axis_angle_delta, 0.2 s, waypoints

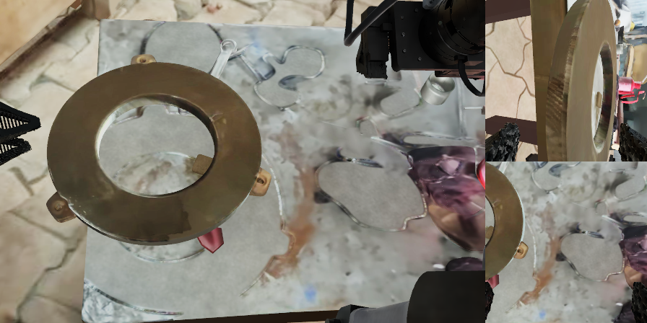R 271 -270 308, 44 1 -90, 2 -100 0, 94. L 363 185 36, 34 -87 -35, -4 -39 92, 68. Camera -119 2 719, 53 -16 -83, -9 -99 14

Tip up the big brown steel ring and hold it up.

left position: -0.3 -1.0 -0.4; rotation: -0.95 0.23 -0.23 3.8; gripper: 6.8
